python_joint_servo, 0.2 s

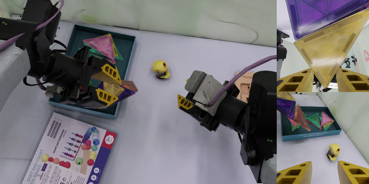R joints 7 78 35 6 -44 -44, 324 -74 142, 49 76 -43, 87 -42 26, 31. L joints -4 96 75 -68 56 -89, 292 74 188, -3 -83 -56, 100 -7 5, 28. Camera 56 -2 817, 35 4 -94, 11 -99 0
right.servo_j([0.125, 1.357, 0.619, 0.106, -0.764, -0.761])
right.gripper.move(0.031)
left.servo_j([-0.063, 1.667, 1.316, -1.188, 0.974, -1.553])
left.gripper.move(0.028)

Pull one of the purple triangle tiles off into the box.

right.servo_j([0.250, 1.393, 0.523, 0.450, -0.782, -1.083])
right.gripper.move(0.032)
left.servo_j([-0.066, 1.673, 1.367, -1.130, 0.947, -1.743])
left.gripper.move(0.013)
